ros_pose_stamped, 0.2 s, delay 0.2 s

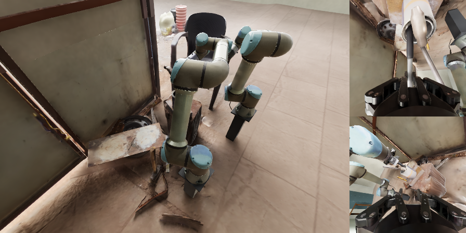R 325 -332 291, 13 86 -50, 43 -50 -75, 48. L 466 30 321, 21 87 -44, -97 25 4, 18. Camera -130 691 919, 44 -50 -75, -75 -66 0
right_pose: {position: {x: 0.3250, y: -0.3320, z: 0.2910}, orientation: {x: -0.851, y: -0.162, z: -0.165, w: 0.472}}
right_gripper: {position: 0.0483}
left_pose: {position: {x: 0.4656, y: 0.0298, z: 0.3208}, orientation: {x: -0.510, y: 0.678, z: 0.336, w: 0.408}}
left_gripper: {position: 0.0178}

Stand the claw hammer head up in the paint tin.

right_pose: {position: {x: 0.3250, y: -0.3321, z: 0.2910}, orientation: {x: -0.851, y: -0.161, z: -0.165, w: 0.472}}
right_gripper: {position: 0.0489}
left_pose: {position: {x: 0.4717, y: 0.0251, z: 0.2845}, orientation: {x: -0.493, y: 0.702, z: 0.348, w: 0.378}}
left_gripper: {position: 0.0000}
